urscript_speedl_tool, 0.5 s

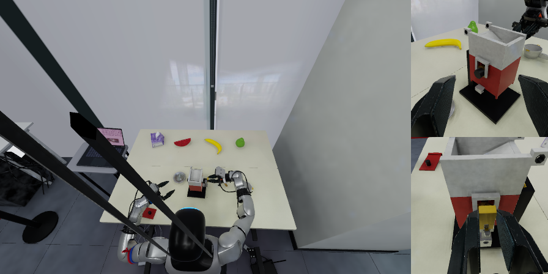R 1 853 430, -94 34 11, 11 -1 99, 16. L -216 815 369, 78 11 62, 62 -1 -78, 60. Camera 1005, -2 74 67, 100 3 0

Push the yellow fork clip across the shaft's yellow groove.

speedl(in_tool([-0.005, -0.003, 0.001, 0.00, 0.00, 0.00]), a=5) # right
rq_move(255) # right
speedl(in_tool([0.000, 0.000, 0.000, 0.00, 0.00, 0.00]), a=5) # left
rq_move(67) # left
